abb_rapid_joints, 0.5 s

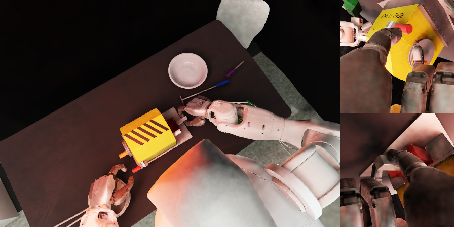R joints 2 -45 60 111 -125 10 -18, 357 -164 23, 7 38 -92, -98 21 1, 14, tips -49 -81 194, -46 -103 195, -28 -77 96, -8 -81 89, 10 -88 81. L joints 40 -89 15 128 -90 -19 -5, 304 153 128, 4 -64 -77, 100 6 0, 27, tips -52 75 195, -51 110 194, -29 79 95, -10 81 92, 9 87 81. Camera 188 45 1038, 22 -17 -96, -61 -79 0
T_ROB_R: MoveAbsJ [2.2,-45.4,60.2,110.8,-124.7,9.6,-18.3], vmax, fine, tool0;
T_ROB_R: g_MoveTo 14.0;
T_ROB_R: Set_thumb [-48.8,-81.5,193.6];
T_ROB_R: Set_index [-46.4,-103.4,194.5];
T_ROB_R: Set_middle [-28.1,-76.6,96.2];
T_ROB_R: Set_ring [-7.9,-81.0,89.3];
T_ROB_R: Set_little [9.6,-88.3,80.6];
T_ROB_L: MoveAbsJ [39.7,-89.4,15.3,128.3,-89.7,-19.4,-5.0], vmax, fine, tool0;
T_ROB_L: g_MoveTo 27.0;
T_ROB_L: Set_thumb [-52.4,74.8,194.8];
T_ROB_L: Set_index [-50.6,109.9,194.5];
T_ROB_L: Set_middle [-28.7,78.6,95.1];
T_ROB_L: Set_ring [-9.7,80.8,91.5];
T_ROB_L: Set_little [8.7,87.4,81.4];

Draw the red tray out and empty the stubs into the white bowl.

T_ROB_R: MoveAbsJ [-0.3,-48.8,62.7,110.6,-122.8,7.6,-15.6], vmax, fine, tool0;
T_ROB_R: g_MoveTo 0.0;
T_ROB_L: g_MoveTo 29.8;
T_ROB_L: Set_thumb [-52.1,75.5,194.5];
T_ROB_L: Set_index [-50.3,109.3,194.2];
